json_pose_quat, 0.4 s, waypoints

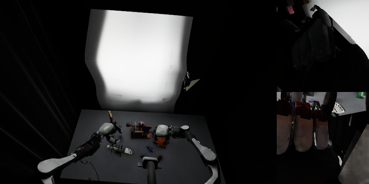R 456 -137 70, -51 25 -82, -46 -89 2, 46, tips 30 111 76, 33 40 82, 25 75 10, 40 75 -2, 55 74 -17. L 413 167 217, -9 -96 -26, 97 -14 20, 37, tips 34 -105 70, 35 -42 73, 16 -73 11, 30 -72 -4, 44 -72 -18. Camera -44 45 1166, 68 1 -73, 5 -100 3
{"right": {"position": [0.456, -0.137, 0.070], "rotation": [0.063, -0.926, 0.230, 0.292], "gripper": 0.046, "thumb": [0.030, 0.111, 0.076], "index": [0.033, 0.040, 0.082], "middle": [0.025, 0.075, 0.010], "ring": [0.040, 0.075, -0.002], "little": [0.055, 0.074, -0.017]}, "left": {"position": [0.413, 0.167, 0.217], "rotation": [0.455, 0.638, 0.471, -0.405], "gripper": 0.037, "thumb": [0.034, -0.105, 0.070], "index": [0.035, -0.042, 0.073], "middle": [0.016, -0.073, 0.011], "ring": [0.030, -0.072, -0.004], "little": [0.044, -0.072, -0.018]}}

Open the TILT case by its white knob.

{"right": {"position": [0.438, -0.129, 0.042], "rotation": [0.062, -0.926, 0.231, 0.291], "gripper": 0.052, "thumb": [0.030, 0.110, 0.076]}, "left": {"rotation": [0.456, 0.637, 0.472, -0.405], "gripper": 0.043}}
